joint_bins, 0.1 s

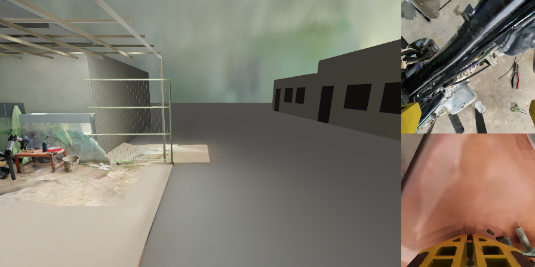R joints -44 132 102 -55 -2 -21, 336 -624 13, 8 -4 -100, -39 -92 0, 5. L joints 14 78 97 -84 6 10, 273 359 305, 43 0 -90, 3 -100 1, 94. Camera -4521 732 1173, 48 -85 -22, -87 -49 0

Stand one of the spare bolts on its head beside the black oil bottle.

128 118 127 129 128 127 0 128 128 128 128 128 128 255
